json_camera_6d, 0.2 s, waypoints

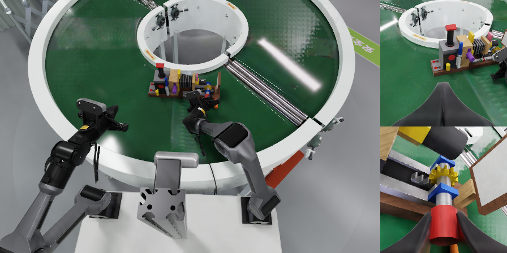R 81 -131 1061, 34 -55 76, 82 -22 -53, 24. L -250 -58 757, 29 -59 76, 95 28 -15, 0. Camera 921, 1 -47 -88
{"right": {"position": [0.081, -0.131, 1.061], "rotation": [-0.459, -0.803, -0.379, 0.821, -0.220, -0.528], "gripper": 0.024}, "left": {"position": [-0.250, -0.058, 0.757], "rotation": [0.123, -0.760, -0.638, 0.950, 0.276, -0.145], "gripper": 0.000}}

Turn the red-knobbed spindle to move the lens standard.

{"right": {"position": [0.082, -0.130, 1.061], "rotation": [-0.499, -0.796, -0.342, 0.782, -0.244, -0.573], "gripper": 0.000}, "left": {"position": [-0.250, -0.058, 0.757], "rotation": [0.124, -0.761, -0.637, 0.950, 0.276, -0.145], "gripper": 0.000}}
